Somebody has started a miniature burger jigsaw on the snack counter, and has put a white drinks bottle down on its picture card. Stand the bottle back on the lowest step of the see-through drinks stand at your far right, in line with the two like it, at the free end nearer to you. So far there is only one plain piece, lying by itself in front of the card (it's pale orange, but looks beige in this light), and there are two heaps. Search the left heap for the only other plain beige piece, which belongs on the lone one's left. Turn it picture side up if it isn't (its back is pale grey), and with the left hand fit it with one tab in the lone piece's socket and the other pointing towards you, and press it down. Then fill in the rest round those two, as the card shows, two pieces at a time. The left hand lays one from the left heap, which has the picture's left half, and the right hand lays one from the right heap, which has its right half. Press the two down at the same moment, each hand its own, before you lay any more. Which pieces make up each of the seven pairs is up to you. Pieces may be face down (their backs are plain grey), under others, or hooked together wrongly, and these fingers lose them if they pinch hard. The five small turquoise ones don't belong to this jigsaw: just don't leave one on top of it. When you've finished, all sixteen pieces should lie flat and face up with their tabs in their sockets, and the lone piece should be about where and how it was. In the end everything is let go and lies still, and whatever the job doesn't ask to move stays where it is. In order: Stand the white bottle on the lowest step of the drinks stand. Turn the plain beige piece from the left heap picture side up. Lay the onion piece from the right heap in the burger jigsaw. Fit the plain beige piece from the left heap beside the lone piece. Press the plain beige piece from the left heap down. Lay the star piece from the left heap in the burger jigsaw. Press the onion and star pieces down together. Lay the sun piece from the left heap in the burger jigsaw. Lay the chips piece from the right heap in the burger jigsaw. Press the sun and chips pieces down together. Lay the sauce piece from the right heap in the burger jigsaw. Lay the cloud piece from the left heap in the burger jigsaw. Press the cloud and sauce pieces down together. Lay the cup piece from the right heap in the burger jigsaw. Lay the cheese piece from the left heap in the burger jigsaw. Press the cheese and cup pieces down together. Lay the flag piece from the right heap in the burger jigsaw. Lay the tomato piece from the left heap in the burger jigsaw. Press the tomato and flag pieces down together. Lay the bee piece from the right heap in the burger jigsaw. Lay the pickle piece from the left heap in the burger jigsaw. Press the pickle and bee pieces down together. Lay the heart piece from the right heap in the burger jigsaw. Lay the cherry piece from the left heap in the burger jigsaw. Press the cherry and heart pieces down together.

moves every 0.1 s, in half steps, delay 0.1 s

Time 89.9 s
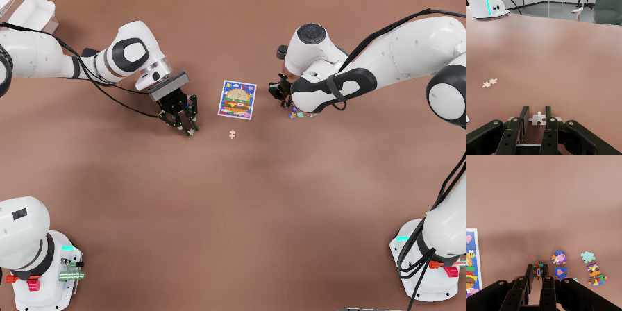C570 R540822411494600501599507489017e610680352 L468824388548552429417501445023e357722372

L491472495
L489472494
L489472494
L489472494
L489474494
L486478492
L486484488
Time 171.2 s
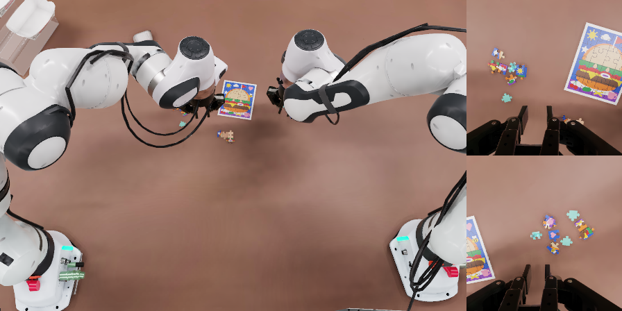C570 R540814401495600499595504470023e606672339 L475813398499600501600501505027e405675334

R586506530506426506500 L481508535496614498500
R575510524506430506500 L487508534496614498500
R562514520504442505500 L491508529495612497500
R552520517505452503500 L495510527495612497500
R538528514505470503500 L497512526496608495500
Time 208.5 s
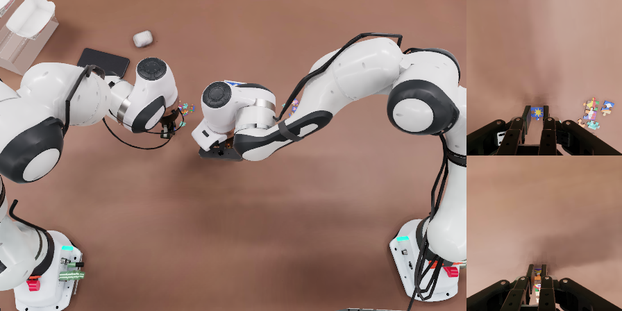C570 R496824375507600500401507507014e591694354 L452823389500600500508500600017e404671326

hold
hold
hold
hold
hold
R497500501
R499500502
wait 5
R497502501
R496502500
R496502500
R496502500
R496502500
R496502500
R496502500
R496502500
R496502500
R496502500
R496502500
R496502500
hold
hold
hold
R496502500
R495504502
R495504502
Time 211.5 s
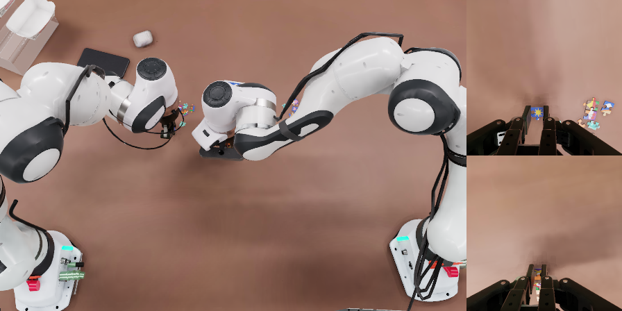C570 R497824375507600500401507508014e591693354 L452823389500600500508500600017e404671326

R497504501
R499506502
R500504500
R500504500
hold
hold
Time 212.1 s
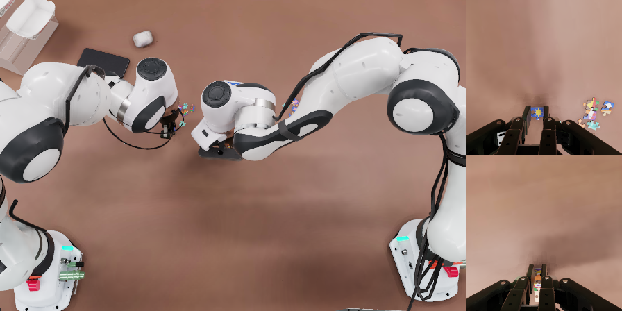C570 R496824375507600499401507508014e591694354 L452823389500600500508500600017e404671326

hold
hold
hold
hold
R504500502
R504500500
R504500500
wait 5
R504498500
R505498498
R505498498
R505498498
R505498498
R505498498
R505498498
R505498498
R504496500
R504496500
R504496500
R503496499
R501494498
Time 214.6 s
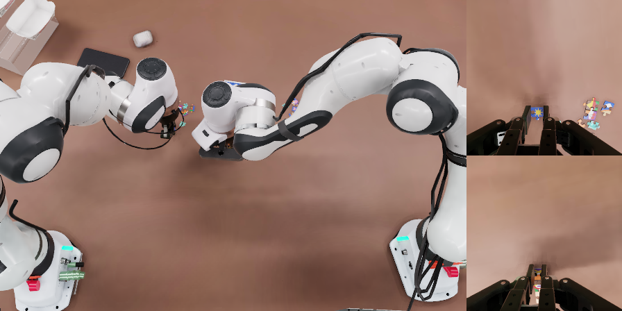C570 R497825375507600499401507508014e591694355 L452823389500600500508500600017e404671326

R500494500
R498494499
hold
hold
hold
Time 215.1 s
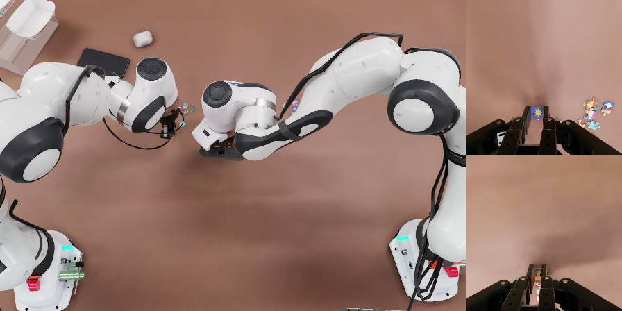C570 R497824376507600500401507507014e591693354 L452823389500600500508500600017e404671326

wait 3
R498502499498502499507
R498502499498502499507
R500502500498502499507
hold
hold
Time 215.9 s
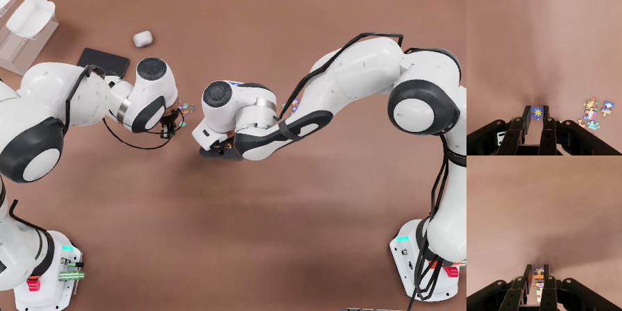C570 R497824375507600499401507508021e591693354 L452823389500600500508500600017e404671326

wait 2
R496502500
R496500500
R496500500
R496500500
R495502502
R496502503
R496502503
R497502501
R498504499
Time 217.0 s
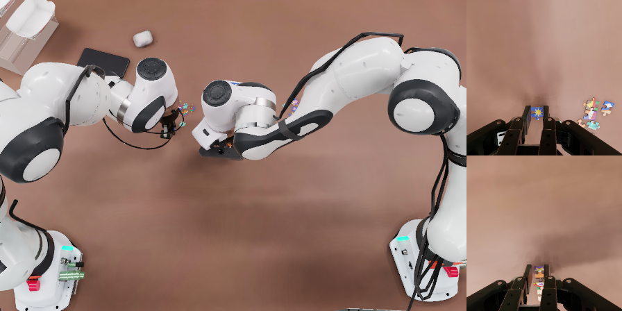C570 R497824376508600499401508508021e591693354 L452823389500600500508500600017e404671326

R498504499
R498504499
R498504499
hold
hold
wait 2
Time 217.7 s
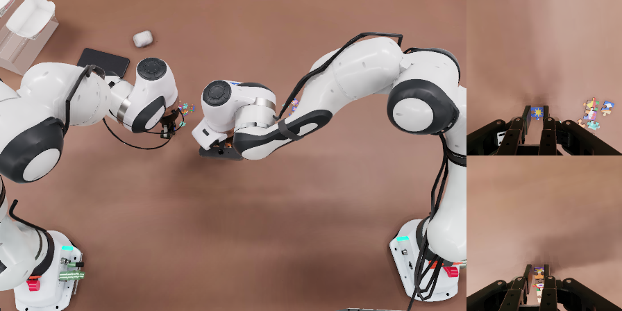C570 R497824375508600499401508508021e591694355 L452823389500600500508500600017e404671326

hold
R498488499
R498478499
R500482500
R504490502
R510488503501506498479
R512482504501512498479
R512480504501532498480
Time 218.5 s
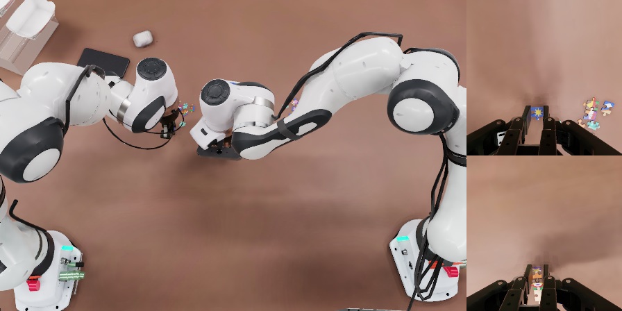C570 R495823375507600498401507509012e591694354 L452823389500600500508500600017e404671326

R513478505504550497500
R515478506504564497500
R519478508506572497500
R518478509506578497500
R518478509507582495500
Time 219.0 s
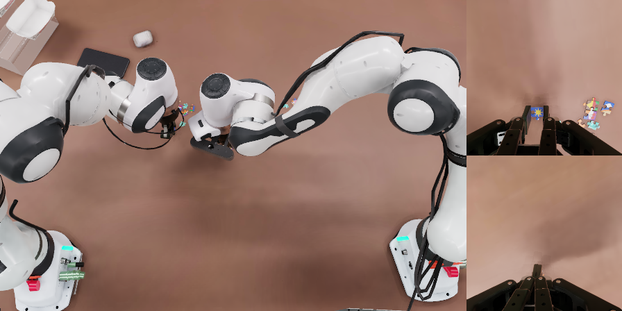C570 R496822374506600493409508540000e591693354 L452823389500600500508500600017e404671326

R516478508507588495500
R515478510506592497500
R515478510506596497500
R516478513506598497500
R516480513508602498500
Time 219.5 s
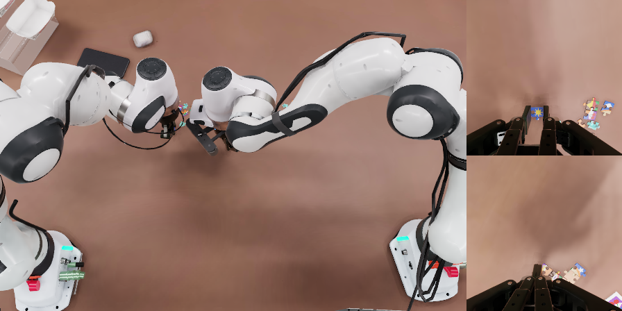C570 R497820374505599489444511582000e590691352 L452823389500600500508500600017e404671326

R518482512507604499500
R520484509507608499500
R526484507507610499500
R530484507508612498500
R533484506506614497500
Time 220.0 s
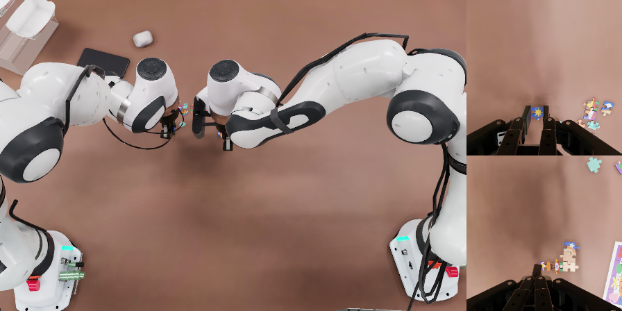C570 R496819375499599488507512599000e590689349 L452823389500600500508500600017e404671326

R535484507506614497500
R535482507507616499500
R535484507507616499500
R535484507507616499500
R536484505504616497500
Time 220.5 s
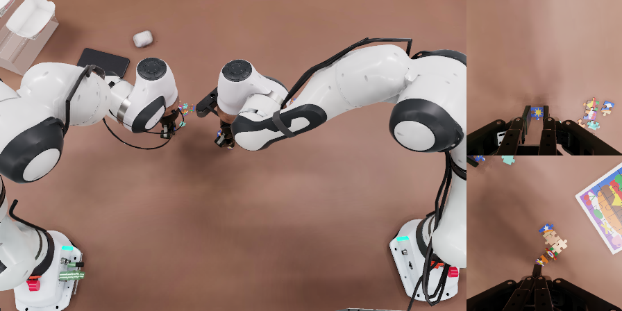C570 R498819375493599490571512569000e590685344 L452823389500600500508500600017e404671326

R536482505500614496500
R536482505493612496500
R534484509488612496500
R533484511485610499500
R532488513484608500500
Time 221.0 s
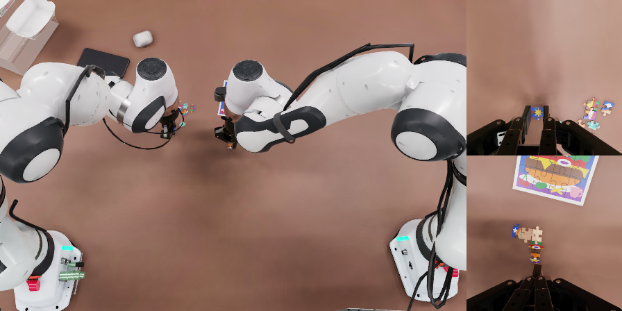C570 R500819375490599489599510506000e590682340 L452823389500600500508500600017e404671326

R531488510484606505500 L521498500
R532488508486604506500 L542496502
R534488509486602509500 L577496505
R538488509488600510500 L602500505
R540486510490596510500 L624504505
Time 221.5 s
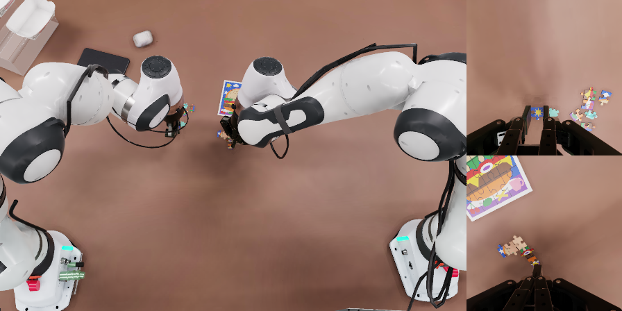C570 R499819375478596485582510443000e591680339 L458821390501600500509500600017e405671327

R539486507492592511500 L637510507501496503500
R537484506493588512500 L635516511501496503500
R537484506496584512500 L629518513501496503500
R536484508499578511500 L603524515502496505500
R536486508499574511500 L584526513502496505500
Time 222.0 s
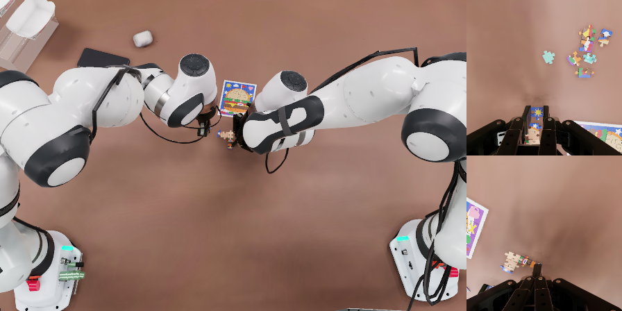C570 R500820376463593493539509408000e593679339 L481821390502600499508501600017e414678328

R538488509502564510500 L551520511503496504500
R539494512502554508500 L528514508
R537506515503536504500 L509506505
R534516518502524501500
R529516518501514498500
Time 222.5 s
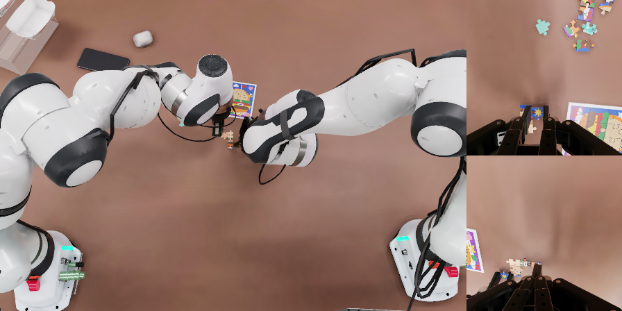C570 R502819375456590505508509401000e595679341 L489824392502600499507501600017e420684330

R525512518504512497500
R521504516504508497500
R517496516505508498500
R515494515505508498500
R515494515505508498500
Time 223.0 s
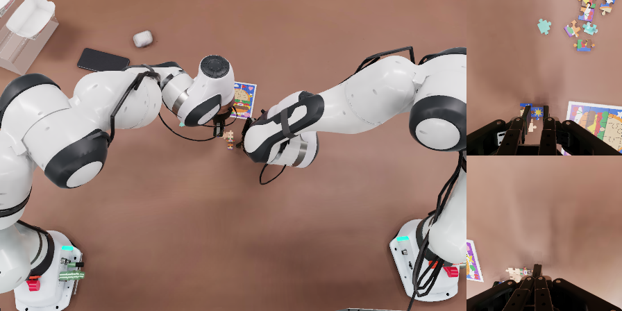C570 R503821375457590505506508400000e595680343 L490824391501600500506500600017e420684329

R515496510505506498500
R513498505
R513500500
R509500496
R506498497
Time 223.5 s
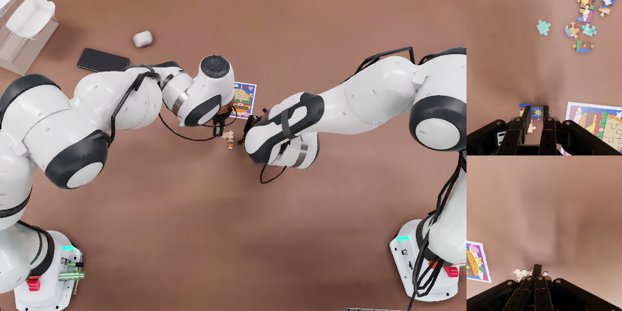C570 R505821377457590508503511401000e595680343 L489824392500600500506500600017e420684329

R504496497
R501494498
R502494501
R502494501
R502494501
R502494501
R502496501
hold
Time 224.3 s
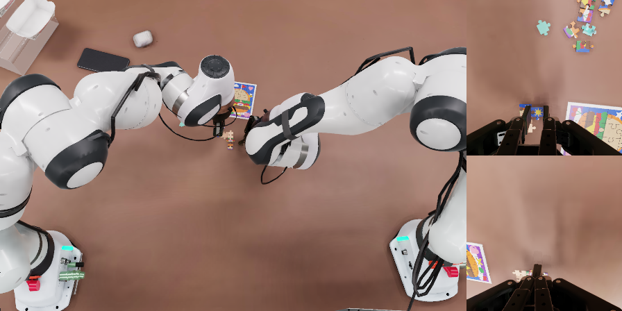C570 R505821377458590509502511401000e595680343 L489824392500600500506500600017e420684329

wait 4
L502504501
L502506501
L502508501
L502508501
L504506502
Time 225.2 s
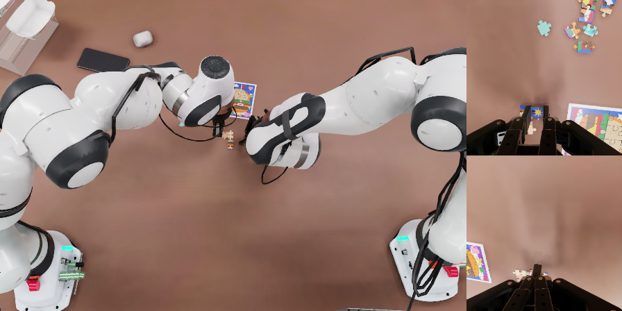C570 R505821377458590509503511401000e596680343 L489825392500600500506500600017e420684329

L505504503
L505502503
L505500503
L507500504
L507500504
L505500503
L504500502
hold
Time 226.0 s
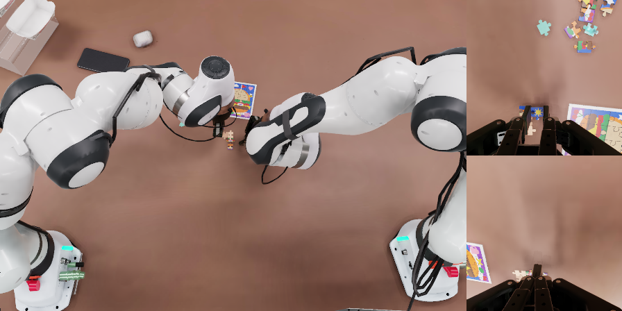C570 R505821377458590508503511401000e596680343 L489825392500600500506500600017e421684329

hold
L504502502
hold
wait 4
L500498500500502500507
L500500500499502502507
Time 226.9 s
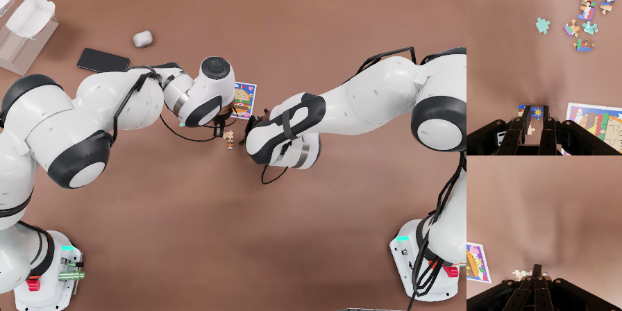C570 R505821377458590508503511401000e596680343 L490825392500600501506499600017e421685330

L500500500499502502506
hold
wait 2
L496498498
L496498498
L496498498
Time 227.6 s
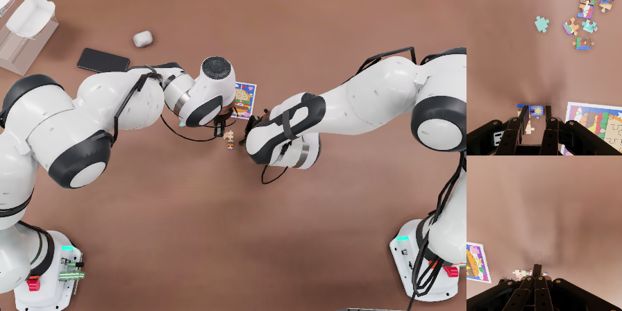C570 R505821377458590508503511401000e596680343 L490825392500600501507499600024e421685330

hold
hold
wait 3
L500488500
L500478500
L498478499499498497500
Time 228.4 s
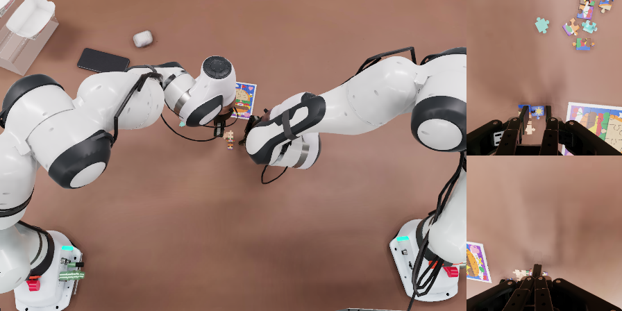C570 R505821377457590508503511401000e596680343 L490825392499600500507500600024e421685330

L498482499
R480496499 L496474498498492478476
R460490499 L499464497497488462476
R439494499 L499466497496480439478
R427498497 L490470493497476426493
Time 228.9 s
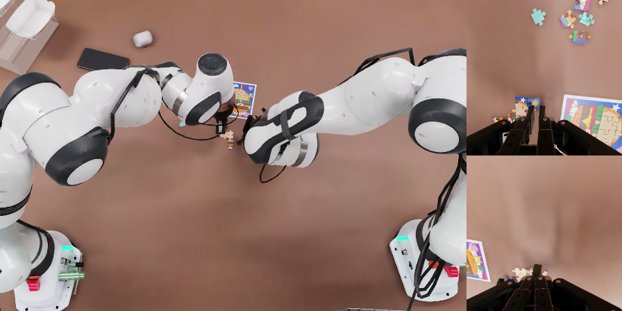C570 R503821378458590508503510401000e594680341 L493823393510600500505500600004e418684332

R444500495 L478484490499478438500
R468504496 L468496492500482457500
R488508501 L472498492501486478500
R499512506 L485498494501490489500
R501512507 L494500494503492495500
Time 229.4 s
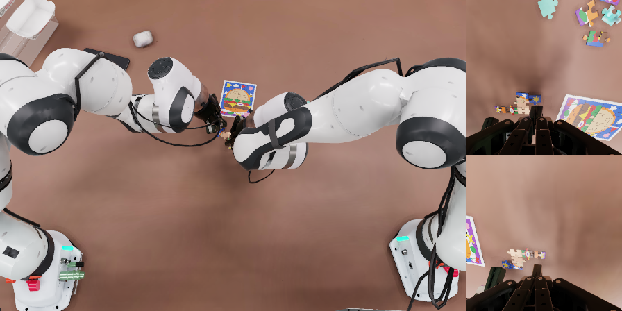C570 R495819376457590508504511401000e588680336 L492822393541591499498502600000e405681342

R498512504 L497502494502492496500
R496510500 L494504494502492496500
R494510499 L490506497501492498500
R494508499 L488506498501494498500
R496506500 L489504499
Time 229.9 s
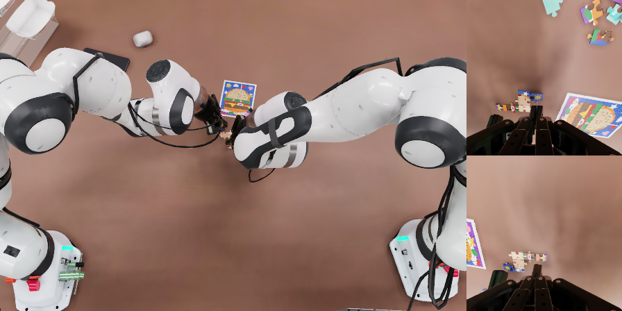C570 R495820377458590508503510401000e588681337 L493821393542591501496501600000e404681342

R499504502 L493500501
hold
hold
R501498503
R501496503
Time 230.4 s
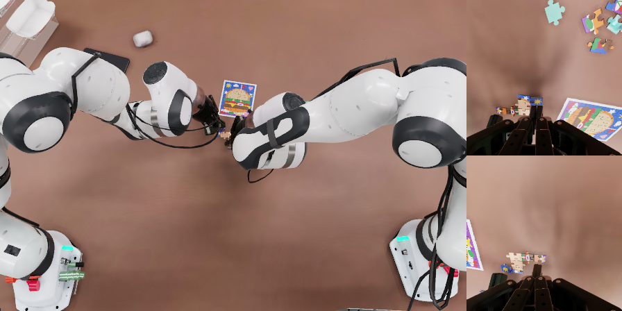C570 R495821377458590508503510401000e588681337 L491822393543590501494501600000e403681342

hold
hold
hold
R503502499 L500502500
R502506496 L500506500
R503510495 L498508499
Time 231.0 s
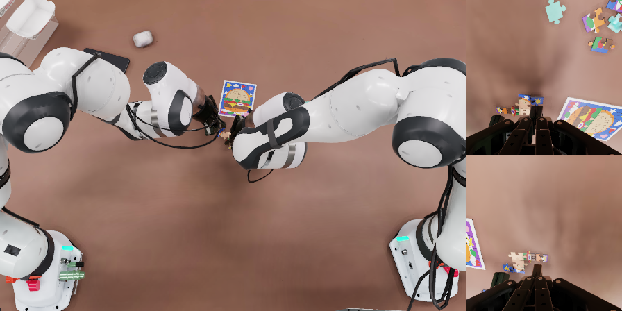C570 R495821377458590509503511401000e587682337 L491822392543590501494501600000e403681342

R503514495 L499512497
R504516493 L499514497
R504516493 L499516497
R503516495 L498518499
R503514495 L498518499
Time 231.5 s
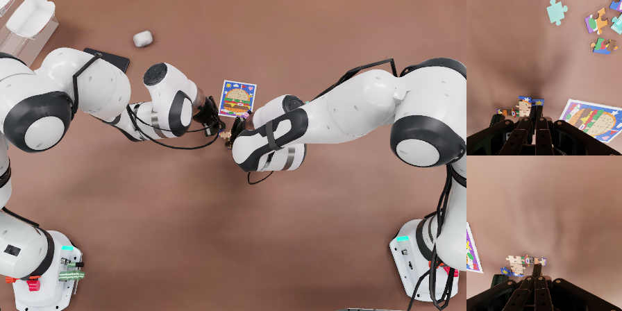C570 R495823377458590509502511401000e587683338 L491823392543590501494501600000e403681343

R506514497 L493516496
R509514496497498501500 L490516493499498502500
R514514496 L488516489
R516514495496496498500 L486516488496500503500
R516514495e506502510 L490512490
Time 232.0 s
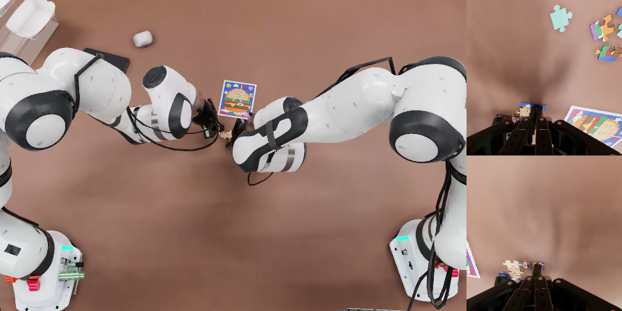C570 R495824376458590509501510401000e587684340 L490825391542591501494501600000e403682344

R515514492497494496500 L490512490
R515514492497494496500 L490512490
R515514492 L490512490
R516514491 L490512490
R516514491 L490512490
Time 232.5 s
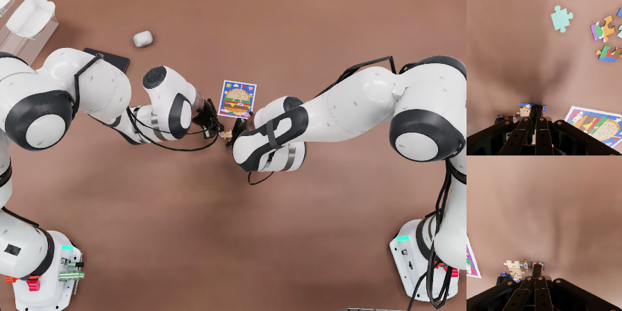C570 R495824377458590509501510401000e587684340 L490825391542591501494501600000e403682344

R511500492498498499500 L494500494499500502500
R506488492 L498486499500500500500
R503476495 L504474502
R498464495 L508462506
R500456496497496501500 L503454506
R502446496495496502500 L501446507
R504436497490496502500 L494438511504498500500
